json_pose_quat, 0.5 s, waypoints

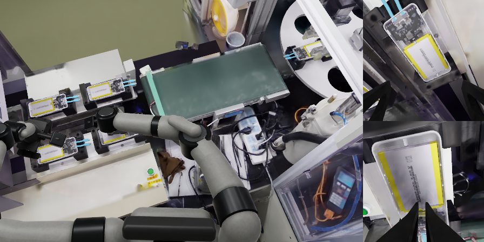R 391 211 237, 1 0 -100, 99 16 1, 8. L 301 457 310, 1 0 -100, -98 18 -1, 89. Camera -49 -10 1336, 40 -1 -92, 2 -100 2
{"right": {"position": [0.391, 0.211, 0.237], "rotation": [0.004, 0.649, 0.761, 0.003], "gripper": 0.008}, "left": {"position": [0.301, 0.457, 0.310], "rotation": [0.002, -0.641, 0.768, -0.002], "gripper": 0.089}}

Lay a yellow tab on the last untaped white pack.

{"right": {"position": [0.390, 0.212, 0.235], "rotation": [0.003, 0.644, 0.765, 0.004], "gripper": 0.020}, "left": {"gripper": 0.090}}
